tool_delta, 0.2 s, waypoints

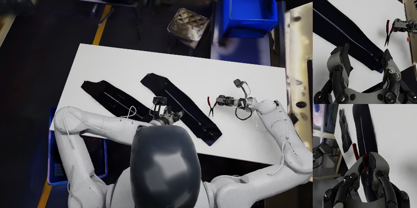R 335 1026 395, -83 43 35, 54 79 29, 9. L 100 974 311, 59 51 63, 77 -59 -24, 62. Camera 1144, -1 94 34, 100 1 0

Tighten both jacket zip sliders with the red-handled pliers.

R504527490493505518491 L521475479495495504511
